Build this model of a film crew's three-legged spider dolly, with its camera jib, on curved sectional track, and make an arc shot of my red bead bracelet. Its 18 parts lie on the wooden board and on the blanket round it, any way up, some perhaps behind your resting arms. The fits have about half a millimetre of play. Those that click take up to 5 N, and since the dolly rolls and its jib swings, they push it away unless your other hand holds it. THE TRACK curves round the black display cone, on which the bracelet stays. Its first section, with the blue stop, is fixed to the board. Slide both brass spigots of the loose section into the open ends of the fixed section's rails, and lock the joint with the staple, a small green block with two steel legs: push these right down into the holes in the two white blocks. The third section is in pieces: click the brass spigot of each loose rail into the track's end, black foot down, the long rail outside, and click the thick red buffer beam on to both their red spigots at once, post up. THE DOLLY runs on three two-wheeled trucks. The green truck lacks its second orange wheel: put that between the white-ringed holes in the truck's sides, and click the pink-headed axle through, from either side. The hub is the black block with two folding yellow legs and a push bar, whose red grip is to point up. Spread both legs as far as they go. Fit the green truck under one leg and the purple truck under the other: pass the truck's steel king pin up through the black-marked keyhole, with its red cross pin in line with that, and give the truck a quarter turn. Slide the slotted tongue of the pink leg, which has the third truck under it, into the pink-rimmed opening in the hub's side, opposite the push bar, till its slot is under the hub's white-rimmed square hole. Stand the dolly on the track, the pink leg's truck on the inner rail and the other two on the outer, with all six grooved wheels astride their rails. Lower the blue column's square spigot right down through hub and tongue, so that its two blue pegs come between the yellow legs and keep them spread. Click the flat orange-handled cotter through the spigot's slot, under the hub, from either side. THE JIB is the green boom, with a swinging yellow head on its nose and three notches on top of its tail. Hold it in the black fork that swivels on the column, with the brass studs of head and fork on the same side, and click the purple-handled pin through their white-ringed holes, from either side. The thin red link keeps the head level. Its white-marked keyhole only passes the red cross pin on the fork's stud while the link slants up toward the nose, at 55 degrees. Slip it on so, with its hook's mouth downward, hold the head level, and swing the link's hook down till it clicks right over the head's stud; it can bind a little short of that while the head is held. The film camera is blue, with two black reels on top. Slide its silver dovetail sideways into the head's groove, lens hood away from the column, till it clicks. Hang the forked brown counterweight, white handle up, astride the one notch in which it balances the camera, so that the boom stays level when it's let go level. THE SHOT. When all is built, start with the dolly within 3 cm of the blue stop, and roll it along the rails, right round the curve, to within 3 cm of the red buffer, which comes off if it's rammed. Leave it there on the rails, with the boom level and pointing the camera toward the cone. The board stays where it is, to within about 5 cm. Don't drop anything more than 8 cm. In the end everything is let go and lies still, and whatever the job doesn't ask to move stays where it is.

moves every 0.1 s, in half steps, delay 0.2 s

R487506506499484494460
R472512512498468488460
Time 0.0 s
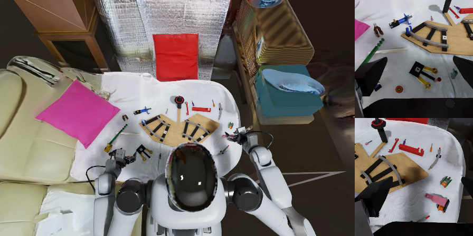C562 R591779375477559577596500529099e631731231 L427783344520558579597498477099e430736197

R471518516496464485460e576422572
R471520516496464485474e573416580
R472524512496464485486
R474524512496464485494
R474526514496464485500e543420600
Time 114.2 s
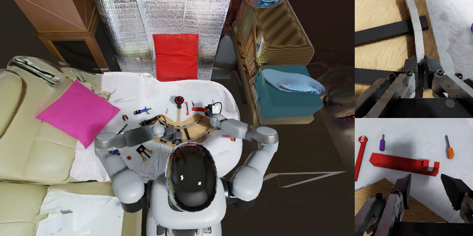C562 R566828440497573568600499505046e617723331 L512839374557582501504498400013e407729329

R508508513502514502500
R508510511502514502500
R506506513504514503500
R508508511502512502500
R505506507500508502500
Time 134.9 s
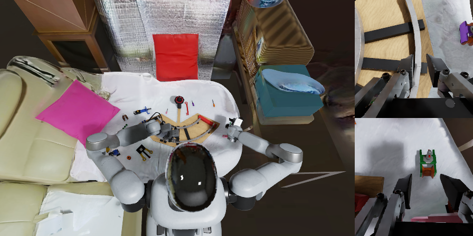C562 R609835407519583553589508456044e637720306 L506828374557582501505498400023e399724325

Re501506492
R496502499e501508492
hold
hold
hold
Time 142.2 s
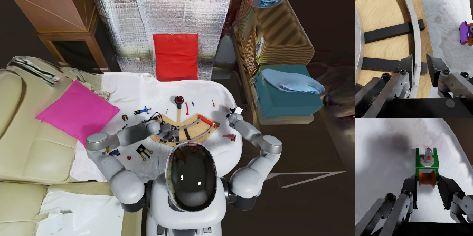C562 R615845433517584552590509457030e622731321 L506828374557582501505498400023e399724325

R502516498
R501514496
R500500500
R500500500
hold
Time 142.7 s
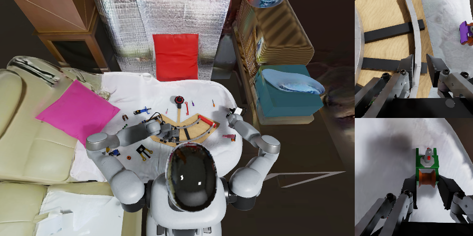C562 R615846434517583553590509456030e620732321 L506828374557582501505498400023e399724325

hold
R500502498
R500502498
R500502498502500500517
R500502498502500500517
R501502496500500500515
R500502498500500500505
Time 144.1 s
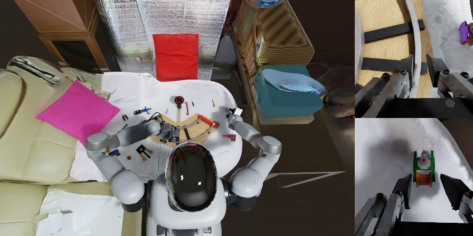C562 R616842433522576561589509455045e622733318 L506828374557582501505498400023e399724325

R479494477531500485500
R485492479533502483500
R485492477533502483500
R483494477533502485500
R490500484518502491500e484532483
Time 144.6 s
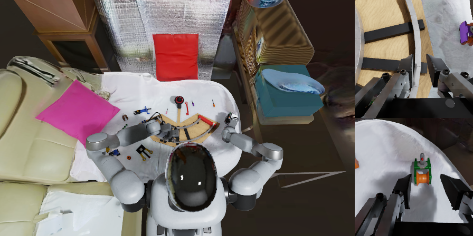C562 R613837429533549580590510457045e624737312 L506828374557582501505498400023e399724325

R499508492e494518487
R508496501
R506496503
hold
hold
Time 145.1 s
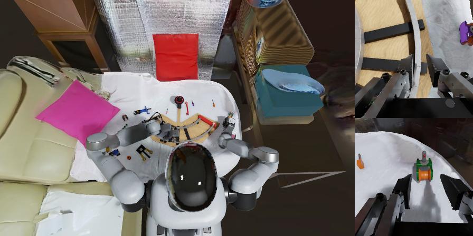C562 R612838427535545582590509457045e621742311 L506828374557582501505498400023e398724324

R506518513499500496500 L479496495502484498521
R512536526500502490500 L457494487505468497521
R517536535500502490500 L445494475503462496515
R523528536 L456490473503464494505
R523512522500502498460e477518503 L457488477505462495500
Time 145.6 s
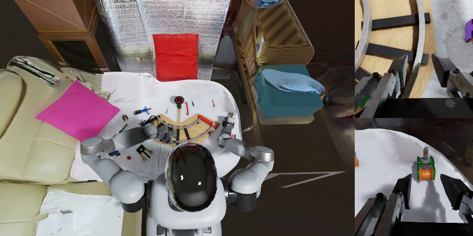C562 R612843432537544582590505457045e616745313 L498827373556581514523500403043e392724316

R515500508500502498460e493512493 L453490477503462496500
R504500499500502500465 L455492475503464496500
R500502498500500500471 L455494479505462495500
R500502500500500500471 L453500477503462494500
R500502500500500500471 L451502476503462496500
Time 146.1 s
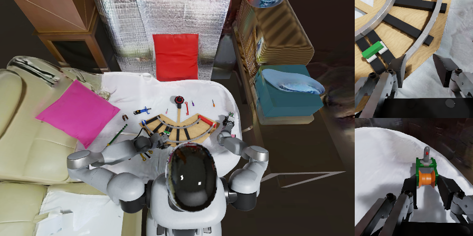C562 R615844435538543582590504456029e612748314 L485825369550578537556503417044e382723299

L450500480505462497500
L451502476503462494500e486504447
L449502478503462496500e490504450
L448504480503462496500
L450502480503462496500
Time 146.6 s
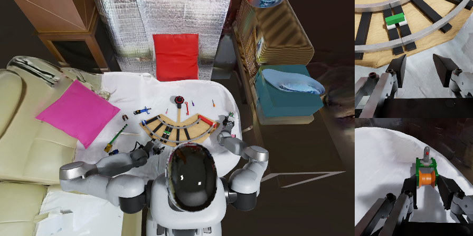C562 R615845435538543582590504456029e612748314 L472826364536575555581503442044e378723287

L447504478503462496500
L449504478505462497500
L446508480505462497500
Re500508490 L448508480503462496500
Re500508490 L446510480503462496500
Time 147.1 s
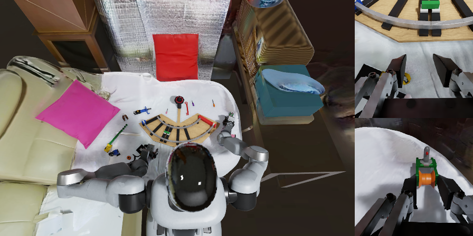C562 R615845435538543582590504456029e612749313 L457827359515571569597501477044e377725279

L450510480503462496500e506522477
L449512478503462496500e508524477
L448510480505460497500
L445512479505460497500
L448512482503462496500
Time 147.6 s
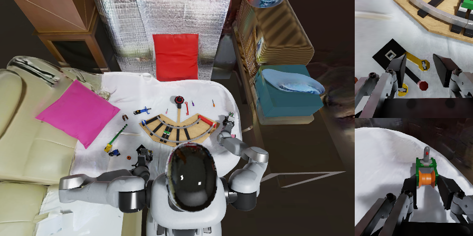C562 R615845435538543582590504456029e611749313 L444829354492568573599498513044e379730275

L444512481502462498500
L446512484505462497500
L445516479503462496500
L442518481503460496500e514530472
L446520482505460497500e520536465
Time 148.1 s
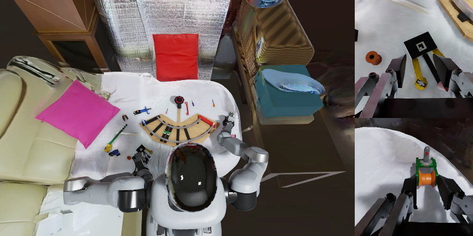C562 R615845435538543582590504456029e611749313 L432832350472567569590494543044e381735273

L466514487502476500500
L469512489502482500500
L463512490502476498500
L463514488502476498500e518526464
Re499508492 L479508495502486500500e517524456
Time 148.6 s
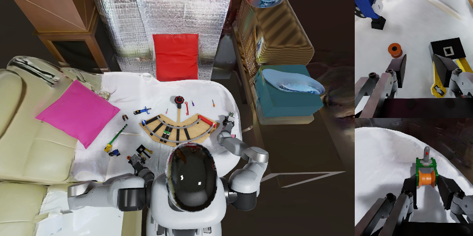C562 R615845435538543582590504456029e611750312 L422835346457566561576491564044e384740268

Re500508490 L479508491500488500500
L479506493500488500500
L479506495500488500500e515518468
L483508493500488500500e521522459
L483506491500490500500
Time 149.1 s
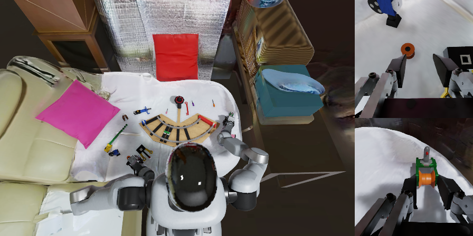C562 R616845435538543582590504456030e611750311 L417837345450566557568489572044e387745262

L485504494502490500500
L484504496502490500500e519516467
L486506496500492500500e523520457
L489504494
L492500499
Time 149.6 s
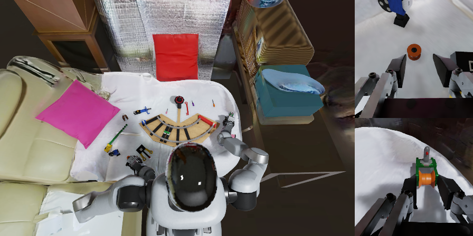C562 R616845435538543582590504456030e611750311 L415838343446565553562488577044e391749256

hold
hold
R498478500 L491518507
R500462500 L484532512
R499460504 L482530509e520516477
R499462508 L484520510e523518471
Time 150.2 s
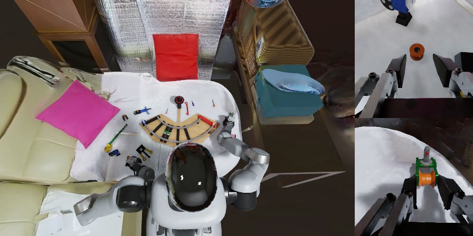C562 R616842433538544581590503456030e614749311 L413842345446565553562488578044e394751253

R497466508 L487518504
R501468508 L487514506500500498500
R501472508 L491512505
R501476506 L489506504e517512482
R501476506 L491508505e521514479
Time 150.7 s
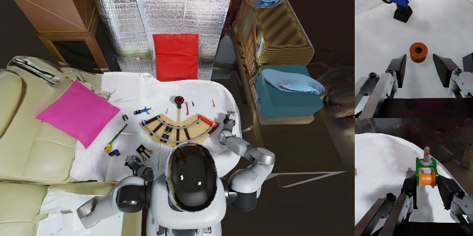C562 R615837434538544581590504456030e618746310 L411845347447566553562487577044e396753250

R501482506 L491510503
R503486507 L489508504
R503490505 L491508505
R505490505 L495504505500498500460
R503490507 L497500504500498500460e509508495
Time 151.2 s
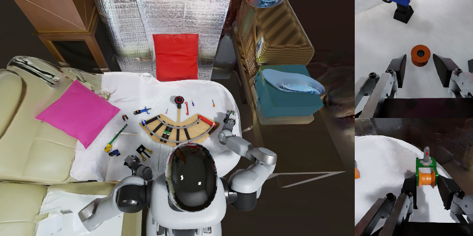C562 R615835434538544581590504456030e619745309 L409847348447566553562488577044e399755248

R503492507 L500500502500500500467e507506493
R503492507 L500500498500500500475
R505490507 L500500498500500500475
R505490507 L500500500500500500475
R505490507
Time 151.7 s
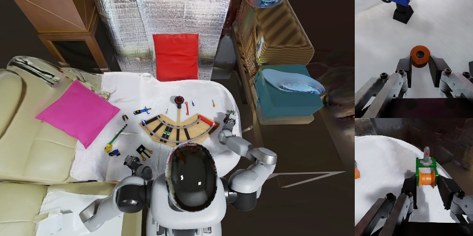C562 R615835434538544581590504456030e619745309 L409848348447566553562487578026e399755247

R505492507
R505492505
R504494503
R504494503
R504494503
R502494502
R501494504
R501496504
R502496502
R502496502
R502496502
R502496502
R502496502
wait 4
